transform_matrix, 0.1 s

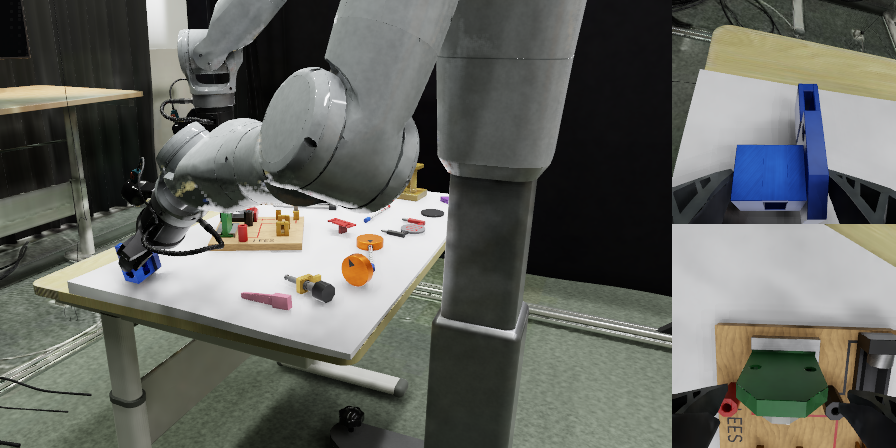R 499 -115 103, -3 0 -100, 46 -89 -1, 69. L 508 108 41, 70 -18 -69, -1 -97 24, 48. Camera -139 736 389, 41 -85 -32, -90 -43 0
right matrix: 0.887 0.462 -0.026 0.499 0.462 -0.887 -0.005 -0.115 -0.025 -0.008 -1.000 0.103; gripper: 0.069
left matrix: 0.715 -0.013 0.699 0.508 0.157 -0.971 -0.179 0.108 0.681 0.238 -0.693 0.041; gripper: 0.048

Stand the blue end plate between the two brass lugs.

right matrix: 0.887 0.461 -0.025 0.499 0.461 -0.887 -0.006 -0.115 -0.025 -0.006 -1.000 0.103; gripper: 0.070
left matrix: 0.715 -0.015 0.699 0.508 0.155 -0.971 -0.179 0.108 0.682 0.237 -0.692 0.045; gripper: 0.005
